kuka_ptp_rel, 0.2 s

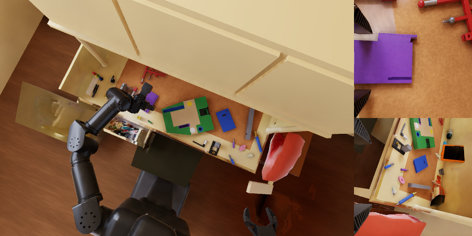R joints 35 -24 -79 -151 -28 71 70, 260 -443 220, 76 31 -57, 36 -93 -2, 94. L joints -76 46 -74 -68 108 70 32, 554 306 4, 25 -5 -97, -17 -99 0, 90. Camera 413 46 1126, 11 4 -99, 38 -93 0

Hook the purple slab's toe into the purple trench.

L: PTP_REL {A1 -0.94, A2 -0.03, A3 -2.27, A4 0.09, A5 0.52, A6 -1.22, A7 -0.83}
L: GRIP(85.8)
